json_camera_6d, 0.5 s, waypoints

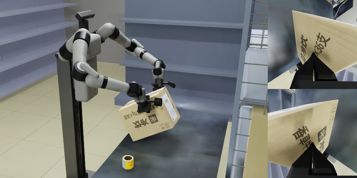R 87 125 1784, 37 48 79, -8 87 -49, 0. L 155 63 1956, -9 91 -41, -42 -41 -81, 0. Camera 967, 0 -94 -34
{"right": {"position": [0.087, 0.125, 1.784], "rotation": [0.924, -0.117, -0.365, -0.082, 0.869, -0.488], "gripper": 0.000}, "left": {"position": [0.155, 0.063, 1.956], "rotation": [0.905, -0.097, -0.414, -0.415, -0.410, -0.812], "gripper": 0.000}}

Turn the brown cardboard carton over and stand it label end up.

{"right": {"position": [0.149, 0.150, 1.784], "rotation": [0.858, -0.306, -0.412, 0.053, 0.851, -0.522], "gripper": 0.000}, "left": {"position": [0.211, 0.093, 1.933], "rotation": [0.835, -0.294, -0.465, -0.550, -0.400, -0.733], "gripper": 0.000}}
